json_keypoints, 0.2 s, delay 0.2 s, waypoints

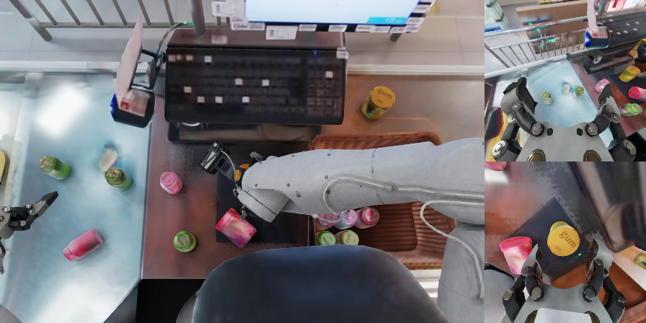R 390 12 99, 32 14 -94, 77 -62 17, 87. L 360 445 278, 89 -37 -25, -39 -92 0, 121. Camera 184 34 964, 27 -1 -96, -4 -100 0
{"right": {"points": [351.5, -4.9, 211.6, 349.2, 45.0, 90.1, 431.4, -20.9, 108.6]}, "left": {"points": [252.4, 489.5, 308.2, 332.5, 379.9, 277.7, 386.7, 509.6, 278.0]}}

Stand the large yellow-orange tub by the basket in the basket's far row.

{"right": {"points": [357.6, -0.6, 196.5, 354.8, 48.9, 74.8, 437.0, -16.8, 93.1]}}
